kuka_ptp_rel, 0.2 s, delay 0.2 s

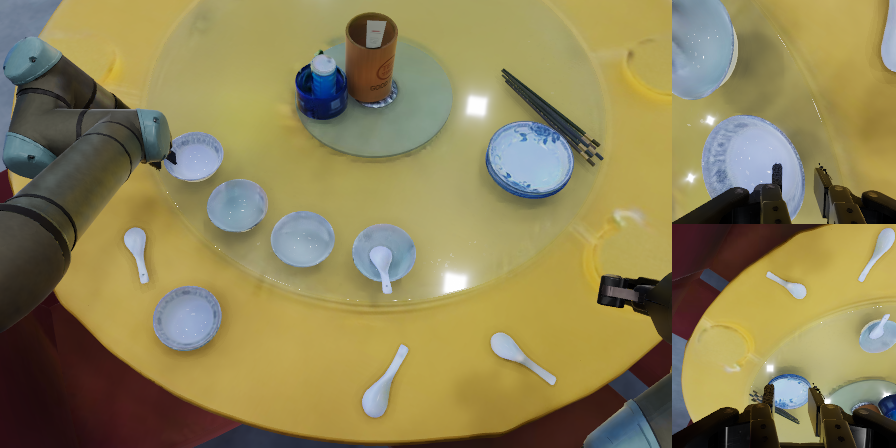R joints 45 -127 111 -96 -69 -41, 380 -302 421, 50 2 -87, -3 100 0, 30. L joints 101 -61 94 -129 -112 -11, 637 413 88, 16 -35 -92, -35 86 -38, 29. Camera 84 -37 1003, 47 10 -88, 21 -98 0

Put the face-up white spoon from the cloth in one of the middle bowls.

R: GRIP(29.8)
L: PTP_REL {A1 0.08, A2 -2.73, A3 2.12, A4 0.77, A5 -0.10, A6 9.53}
L: GRIP(29.6)
